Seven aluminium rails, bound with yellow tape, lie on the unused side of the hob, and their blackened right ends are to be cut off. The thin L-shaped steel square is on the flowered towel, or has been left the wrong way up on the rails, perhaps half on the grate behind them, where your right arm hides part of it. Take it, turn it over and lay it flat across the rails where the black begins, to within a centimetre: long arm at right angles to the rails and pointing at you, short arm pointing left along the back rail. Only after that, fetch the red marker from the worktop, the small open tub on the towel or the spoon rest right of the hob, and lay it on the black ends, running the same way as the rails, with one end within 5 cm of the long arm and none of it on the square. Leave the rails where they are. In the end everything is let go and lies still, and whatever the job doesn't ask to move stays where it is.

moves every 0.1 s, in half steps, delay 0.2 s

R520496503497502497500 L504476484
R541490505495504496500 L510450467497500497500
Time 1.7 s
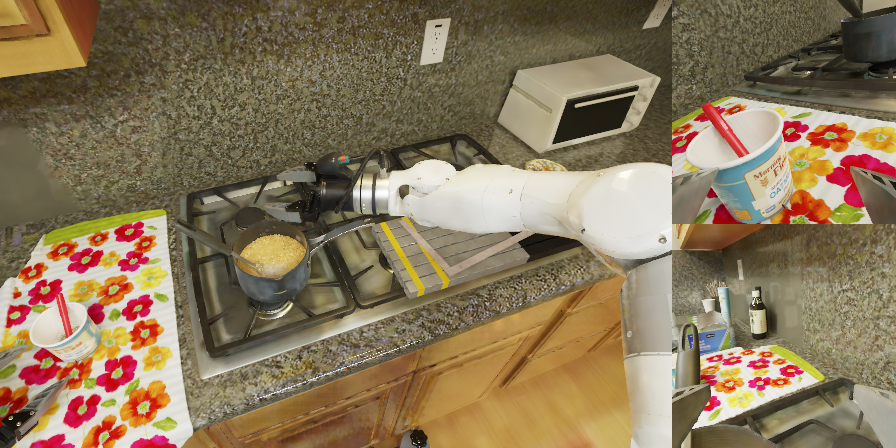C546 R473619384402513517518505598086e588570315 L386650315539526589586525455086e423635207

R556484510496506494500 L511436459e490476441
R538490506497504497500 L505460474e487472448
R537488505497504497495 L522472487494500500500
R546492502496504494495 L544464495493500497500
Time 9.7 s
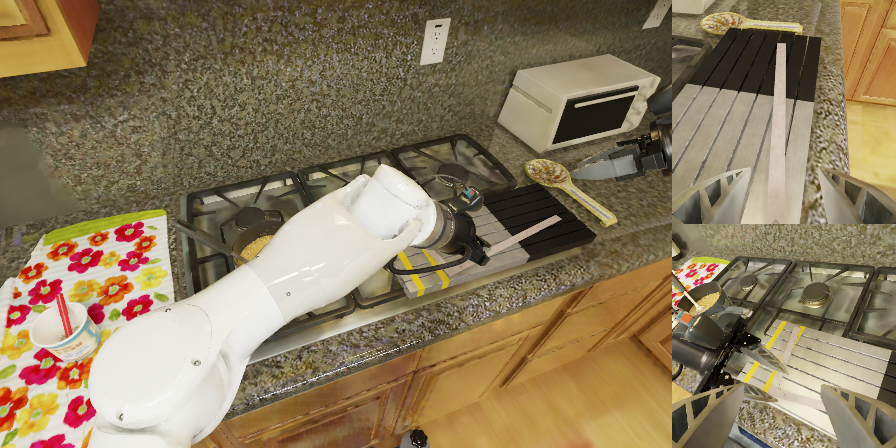C546 R597590363432564536563526573046e629546260 L576636368568563538549500413044e466589283

L504500501e506482500
hold
hold
hold
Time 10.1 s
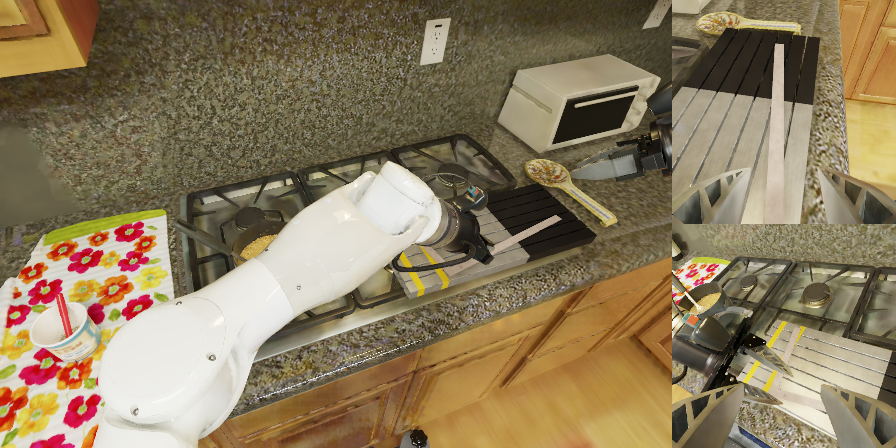C546 R597590363432564536563526573046e629547260 L576636368568563538549500413044e467588284

hold
L515522512500500500490
L526546522500502500490
L531558520497502501494
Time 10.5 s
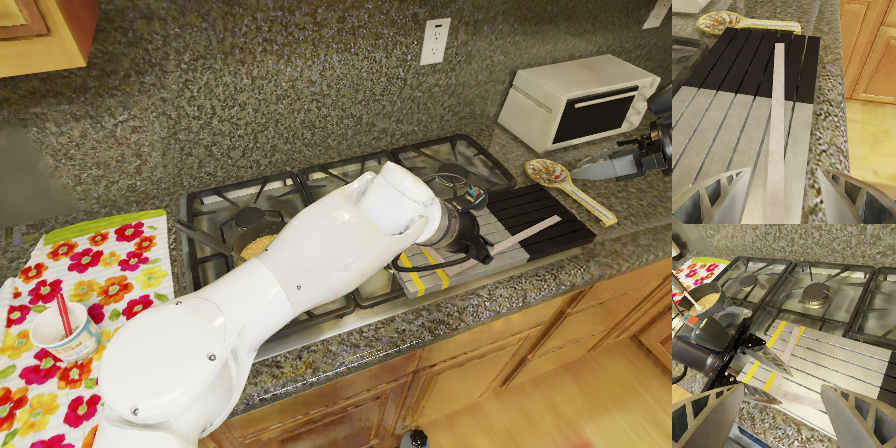C546 R597590363432564536563526573046e629547260 L577637369568562538549501413039e470588284

L523542513
L518534509
L514532507
L511532506
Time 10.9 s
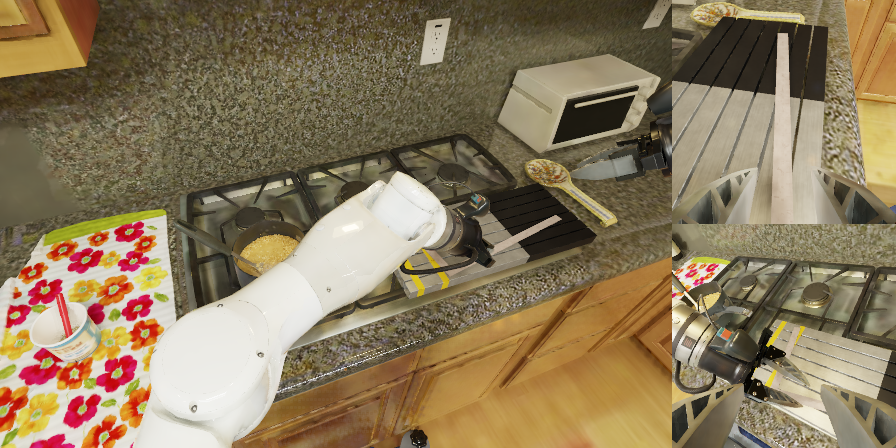C546 R597590363432564536563526573046e629547260 L582646373568563537548500412034e478592284

L511526504
L507522503
L506518500500502500495
L504518500500502500495
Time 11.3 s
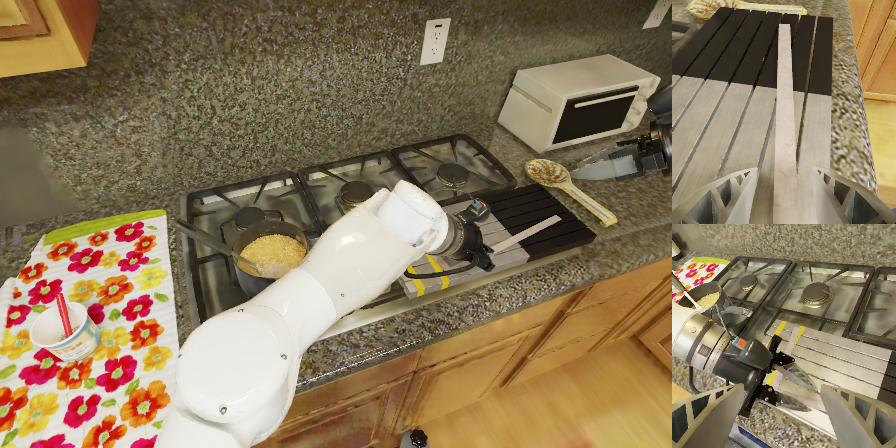C546 R597590363432564536563526573046e629547260 L584651374568563537548500412033e481594284

L502520501
L503518499
L503514499
L503508499
